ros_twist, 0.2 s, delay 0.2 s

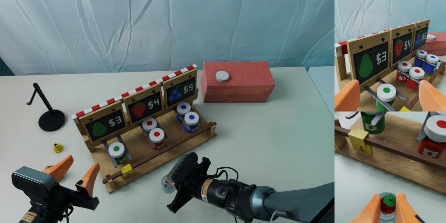R 250 -72 86, 51 60 -61, 76 -65 0, 18. L 233 135 223, 90 -39 -18, -38 -92 10, 64. Camera -13 -46 746, 59 -3 -80, -5 -100 0

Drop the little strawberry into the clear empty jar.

right_twist: {linear: {x: 0.001, y: -0.001, z: 0.002}, angular: {x: 0.00, y: 0.00, z: 0.00}}
right_gripper: {position: 0.013}
left_twist: {linear: {x: 0.000, y: 0.000, z: 0.000}, angular: {x: 0.00, y: 0.00, z: 0.00}}
left_gripper: {position: 0.065}
